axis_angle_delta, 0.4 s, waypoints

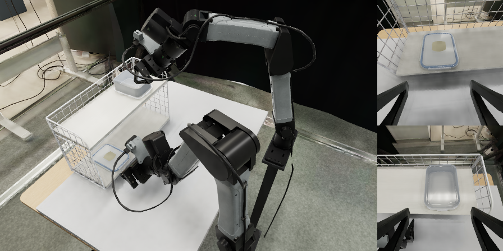R 455 -56 291, 68 2 -74, 1 -100 -2, 97. L 407 132 54, 83 -5 -56, -7 -100 -1, 97. Camera -19 528 774, 34 -63 -70, -88 -48 0

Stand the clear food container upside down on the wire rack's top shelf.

right gripper: 9.8
left position: 0.1 -0.1 0.2; rotation: -0.37 -0.92 -0.12 0.7; gripper: 9.8
